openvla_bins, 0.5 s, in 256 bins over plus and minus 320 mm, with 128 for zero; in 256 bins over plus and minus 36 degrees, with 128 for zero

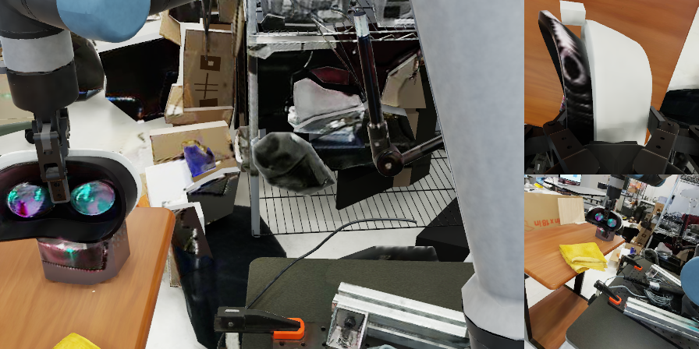R -251 4 817, 0 85 53, -21 -51 83, 76. Camera 548, 0 -85 -52

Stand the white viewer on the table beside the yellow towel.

128 128 128 129 128 128 255
